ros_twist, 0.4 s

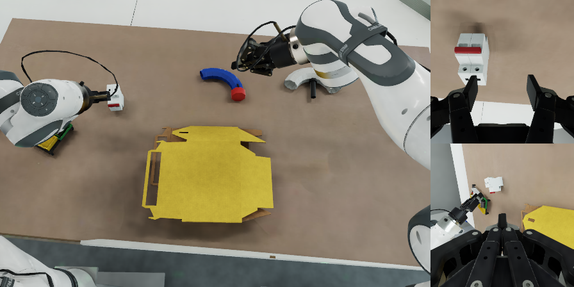R 578 -24 259, 9 81 -58, -6 -57 -82, 0. L 540 398 107, 55 7 -83, -17 99 -2, 61. Camera 8 1 965, 43 2 -90, 7 -100 2

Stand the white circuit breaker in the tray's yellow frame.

right_twist: {linear: {x: 0.000, y: 0.000, z: 0.000}, angular: {x: 0.00, y: 0.00, z: 0.00}}
right_gripper: {position: 0.000}
left_twist: {linear: {x: 0.042, y: -0.075, z: -0.049}, angular: {x: 0.00, y: 0.00, z: 0.00}}
left_gripper: {position: 0.061}
